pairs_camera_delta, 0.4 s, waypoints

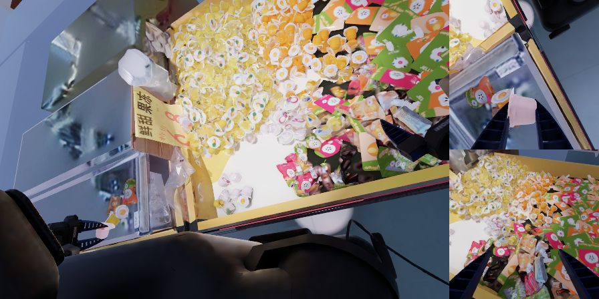R 336 -78 412, -11 -46 88, 74 -62 -24, 102. L -383 258 728, 66 8 75, -16 99 3, 31. Camera 853, -49 -25 -84

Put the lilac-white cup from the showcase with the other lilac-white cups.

L: position x=+85 y=-106 z=-21 rotation rx=+10.7 ry=+17.5 rz=-10.5 grip=-7
